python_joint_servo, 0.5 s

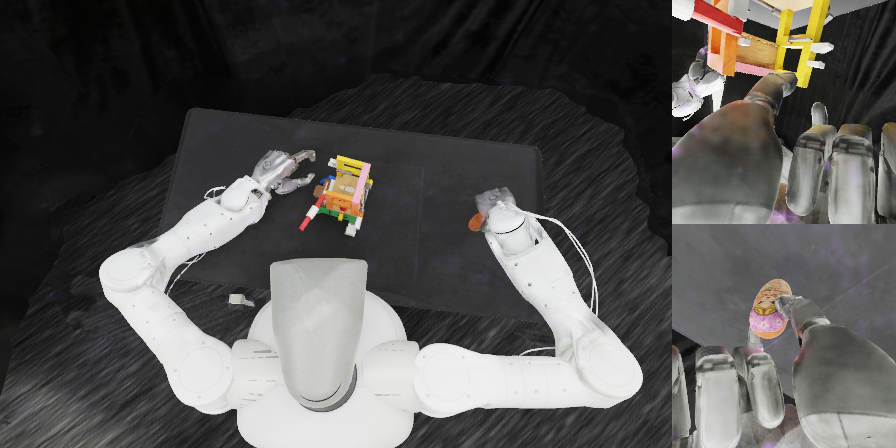R joints 82 -89 -4 111 -113 30 -7, 401 -420 197, -1 -27 -96, -100 5 0, 28, tips -44 -78 198, -44 -116 199, -24 -78 98, -3 -82 92, 18 -87 80. L joints 78 -50 -13 92 -80 -29 5, 532 57 231, 32 -73 -60, 87 -3 50, 31, tips -46 73 197, -45 112 197, -25 75 101, -5 78 96, 15 80 86. Camera 42 -27 1288, 30 1 -96, 2 -100 -1
right.servo_j([1.434, -1.557, -0.073, 1.931, -1.971, 0.516, -0.124])
right.gripper.move(0.028)
right.move_thumb(-0.044, -0.078, 0.198)
right.move_index(-0.044, -0.116, 0.199)
right.move_middle(-0.024, -0.078, 0.098)
right.move_ring(-0.003, -0.082, 0.092)
right.move_little(0.018, -0.087, 0.080)
left.servo_j([1.368, -0.879, -0.219, 1.600, -1.403, -0.514, 0.089])
left.gripper.move(0.031)
left.move_thumb(-0.046, 0.073, 0.197)
left.move_index(-0.045, 0.112, 0.197)
left.move_middle(-0.025, 0.075, 0.101)
left.move_ring(-0.005, 0.078, 0.096)
left.move_little(0.015, 0.080, 0.086)

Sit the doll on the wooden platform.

right.servo_j([1.463, -1.492, -0.044, 1.915, -1.954, 0.568, -0.113])
right.gripper.move(0.000)
left.gripper.move(0.033)
left.move_thumb(-0.045, 0.074, 0.197)
left.move_little(0.015, 0.081, 0.086)
